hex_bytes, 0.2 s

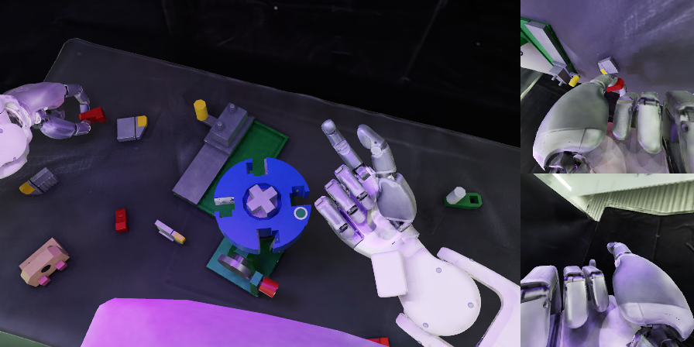R 97 447 243, -43 -74 51, 59 -66 -46, 41, tips -47 -68 201, -45 -118 201, -21 -75 99, -2 -79 92, 15 -87 82. L -327 720 424, 33 94 12, -36 1 93, 13, tips -42 86 193, -41 107 194, -20 75 102, 0 77 96, 19 83 84. Camera 796, 0 92 40, 100 0 0

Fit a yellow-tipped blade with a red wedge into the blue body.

82480B85180B84679C8D280080080080080080080080080080080080080080080079D7BB7948297BD828FFF800800800800800800800800800800800800800800800
